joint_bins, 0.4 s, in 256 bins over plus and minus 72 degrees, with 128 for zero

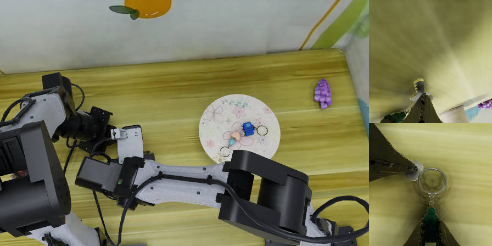R joints 70 121 80 -34 31 62, 228 151 14, 56 3 -83, 7 -100 1, 12. L joints 11 104 55 -46 36 -48, 284 181 16, 3 -60 -80, 86 -40 33, 0. Camera -10 52 834, 36 -3 -93, -8 -100 0

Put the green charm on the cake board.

130 120 125 123 129 129 0 128 128 128 128 128 128 0
